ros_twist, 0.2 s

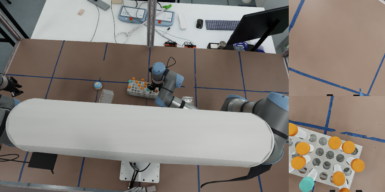R 477 -76 142, 3 -2 -100, 20 -98 3, 34. L 374 857 225, 25 3 -97, 89 39 24, 36. Camera -151 -27 1394, 42 3 -91, 7 -100 0

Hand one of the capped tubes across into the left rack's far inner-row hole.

right_twist: {linear: {x: -0.003, y: 0.000, z: -0.007}, angular: {x: 0.00, y: 0.00, z: 0.00}}
right_gripper: {position: 0.034}
left_twist: {linear: {x: 0.000, y: 0.000, z: 0.000}, angular: {x: -0.06, y: -0.01, z: 0.20}}
left_gripper: {position: 0.036}
